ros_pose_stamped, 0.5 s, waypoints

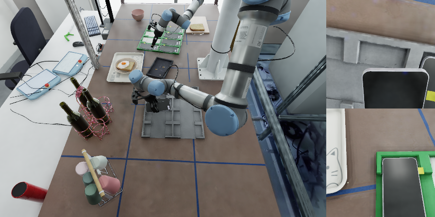R 518 -241 66, 42 -6 -91, -17 -99 -1, 88. L 440 468 78, -31 -6 -95, 17 -99 0, 76. Camera 369 1127 995, 3 -58 -82, -100 -4 -1
right_pose: {position: {x: 0.5182, y: -0.2410, z: 0.0658}, orientation: {x: 0.973, y: -0.083, z: 0.216, w: 0.015}}
right_gripper: {position: 0.0876}
left_pose: {position: {x: 0.4405, y: 0.4682, z: 0.0780}, orientation: {x: 0.983, y: 0.082, z: -0.161, w: 0.015}}
left_gripper: {position: 0.0763}

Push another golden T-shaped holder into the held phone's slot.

right_pose: {position: {x: 0.4297, y: -0.0685, z: 0.0761}, orientation: {x: 0.995, y: -0.083, z: 0.062, w: 0.003}}
right_gripper: {position: 0.0179}
left_pose: {position: {x: 0.4428, y: 0.3435, z: 0.0870}, orientation: {x: 0.876, y: 0.451, z: -0.151, w: 0.082}}
left_gripper: {position: 0.0361}
